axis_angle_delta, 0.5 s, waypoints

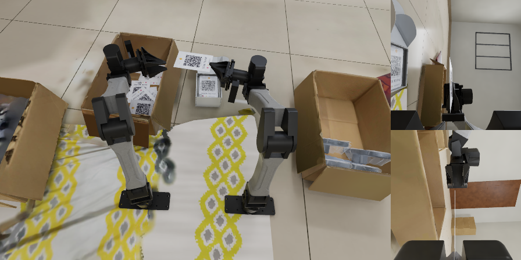R 503 -35 263, 21 98 -2, 6 1 100, 0. L 471 159 273, 37 -93 0, 4 2 100, 30. Camera -147 22 878, 48 0 -88, 4 -100 2

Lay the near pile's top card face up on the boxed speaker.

right position: -1.4 -0.3 -0.5; rotation: -0.06 -0.05 -1.00 24.1; gripper: 0.0
left position: -0.8 0.8 0.9; rotation: 0.36 -0.63 -0.69 1.1; gripper: 2.9
